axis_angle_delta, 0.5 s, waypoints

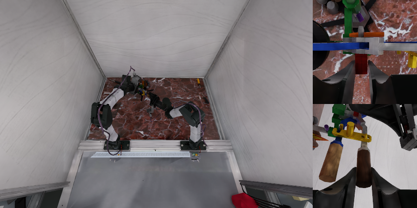R 385 46 175, 55 84 -3, -25 20 95, 21. L 441 176 151, 62 -37 -69, -53 -85 -3, 16. Camera -178 4 964, 51 -1 -86, 0 -100 1

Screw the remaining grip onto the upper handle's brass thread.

right position: 0.6 0.5 0.1; rotation: 0.55 0.83 -0.03 54.1; gripper: 0.0
left position: 0.0 0.0 0.0; rotation: 0.13 0.77 0.62 0.1; gripper: 0.0
